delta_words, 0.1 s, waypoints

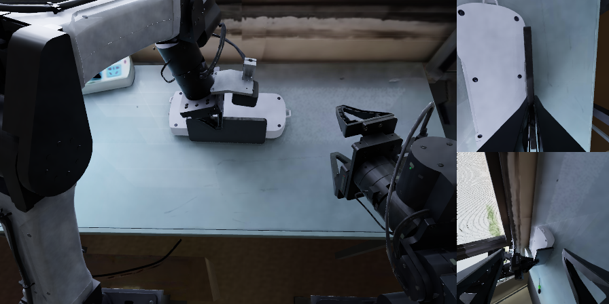R 163 427 221, -23 43 88, 8 90 -42, 93. L -44 495 292, 28 94 -22, -6 -21 -98, 8. Camera 557, -4 91 42, 100 5 0

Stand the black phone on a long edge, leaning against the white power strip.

R right 1 tipaway 0 open 1 L right 0 tipaway 0 open 19
